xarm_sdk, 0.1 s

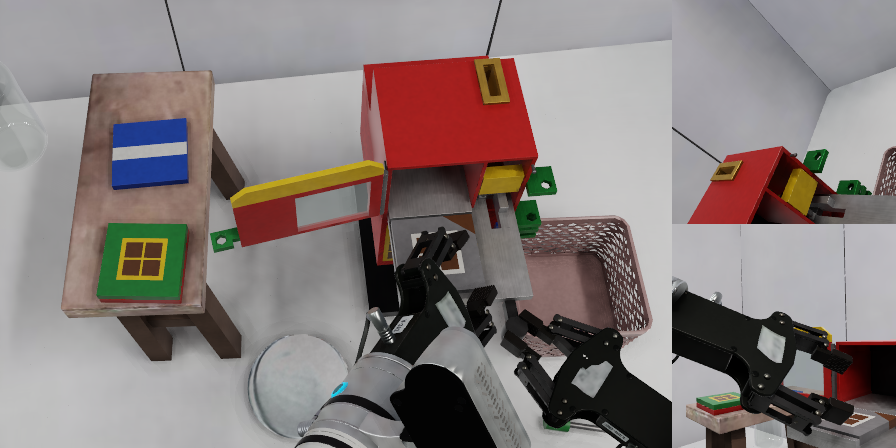R 310 -99 219, 73 68 -3, 68 -73 0, 18. L 348 -48 272, 72 -56 -40, -67 -39 -63, 47. Camera 109 81 834, 46 -6 -88, -12 -99 0
right.set_servo_cartesian([310.0, -98.8, 218.6, 178.6, -88.1, 44.3])
right.set_gripper_position(251)
left.set_servo_cartesian([347.6, -48.5, 272.4, -122.5, -41.3, -105.3])
left.set_gripper_position(658)

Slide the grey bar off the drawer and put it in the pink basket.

right.set_servo_cartesian([310.3, -98.8, 218.6, 178.2, -88.1, 44.7])
right.set_gripper_position(0)
left.set_servo_cartesian([341.5, -47.0, 267.9, -122.3, -33.4, -109.5])
left.set_gripper_position(673)
